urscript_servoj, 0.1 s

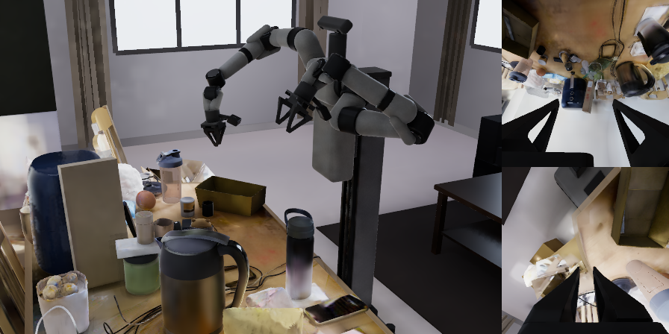R joints -62 80 -74 -106 -18 -29 -65, 323 -303 183, -13 3 -99, 68 73 -7, 21. L joints 51 84 116 -136 26 -68 -92, 276 236 395, 55 -4 -83, 6 100 -1, 89. Camera 913 1703 845, -32 -88 -34, -94 34 0
servoj([-1.0838, 1.4023, -1.2880, -1.8581, -0.3125, -0.5028, -1.1407]) # right
rq_move(194) # right
servoj([0.8974, 1.4711, 2.0221, -2.3739, 0.4578, -1.1841, -1.5982]) # left
rq_move(2) # left

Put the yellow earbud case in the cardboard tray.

servoj([-1.0959, 1.4736, -1.2899, -1.8604, -0.3592, -0.5670, -1.0778]) # right
rq_move(195) # right
